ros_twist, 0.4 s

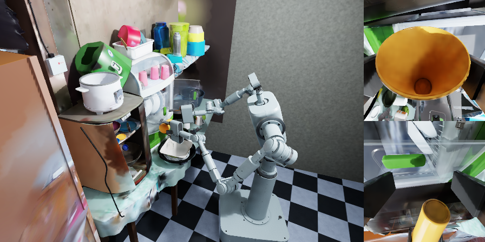R 742 -178 351, 99 4 -15, -16 1 -99, 86. L 764 -7 349, 77 -61 -17, 9 -17 98, 76. Base. Camera 462 1326 1238, 11 -85 -52, -99 -13 0

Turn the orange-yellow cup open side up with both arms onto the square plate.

right_twist: {linear: {x: 0.000, y: -0.001, z: 0.000}, angular: {x: 0.00, y: 0.00, z: 0.00}}
right_gripper: {position: 0.086}
left_twist: {linear: {x: -0.005, y: 0.011, z: -0.027}, angular: {x: 0.74, y: -0.36, z: -0.24}}
left_gripper: {position: 0.072}
cmd_vel: {linear: {x: 0.000, y: 0.000}, angular: {z: 0.000}}
